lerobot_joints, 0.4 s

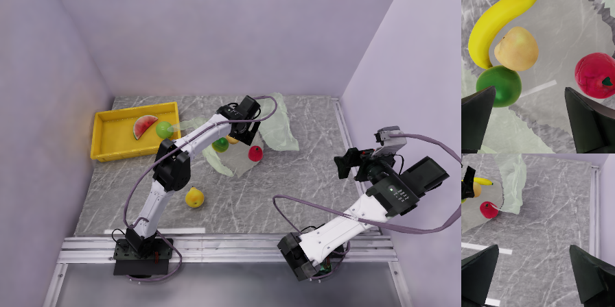R joints -62 47 75 -73 -65 -43, 187 -349 345, 94 16 -31, 17 -99 2, 84. L joints -43 134 126 -52 -16 -12, 428 -31 108, 53 -11 -84, -41 -90 -14, 83. Camera -177 8 952, 52 -1 -85, -1 -100 1
{"right_j1.pos": -62.5, "right_j2.pos": 46.8, "right_j3.pos": 74.5, "right_j4.pos": -73.3, "right_j5.pos": -64.6, "right_j6.pos": -43.1, "right_grip.pos": 97, "left_j1.pos": -42.8, "left_j2.pos": 134.4, "left_j3.pos": 125.7, "left_j4.pos": -52.1, "left_j5.pos": -16.1, "left_j6.pos": -11.6, "left_grip.pos": 97}

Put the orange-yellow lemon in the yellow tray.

{"right_j1.pos": -62.5, "right_j2.pos": 46.8, "right_j3.pos": 74.5, "right_j4.pos": -73.3, "right_j5.pos": -64.6, "right_j6.pos": -43.1, "right_grip.pos": 98, "left_j1.pos": -40.6, "left_j2.pos": 138.3, "left_j3.pos": 133.1, "left_j4.pos": -57.3, "left_j5.pos": -14.8, "left_j6.pos": -7.2, "left_grip.pos": 97}
